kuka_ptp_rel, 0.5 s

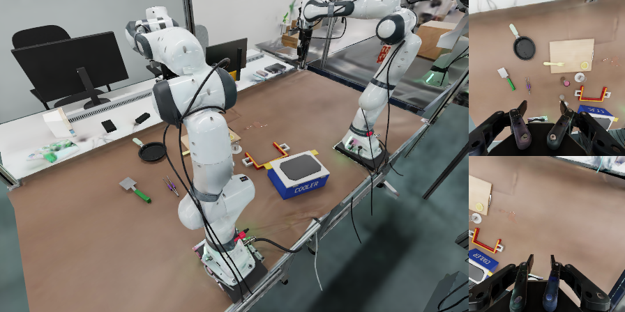R joints 4 -7 -5 -107 1 97 -17, 508 -529 394, -8 5 -100, 27 -96 -7, 40. L joints -8 7 -9 -88 -1 86 -9, 528 356 423, -15 2 -99, -14 -99 0, 75. Camera -352 753 964, 55 -46 -70, -64 -77 0

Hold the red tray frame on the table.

R: PTP_REL {A1 1.85, A2 -3.74, A3 1.24, A4 -6.49, A5 -0.16, A6 3.32, A7 -6.73}
R: GRIP(40.0)
L: PTP_REL {A1 -2.87, A2 -1.50, A3 -2.59, A4 -4.69, A5 -0.63, A6 2.51, A7 -3.15}
L: GRIP(75.1)
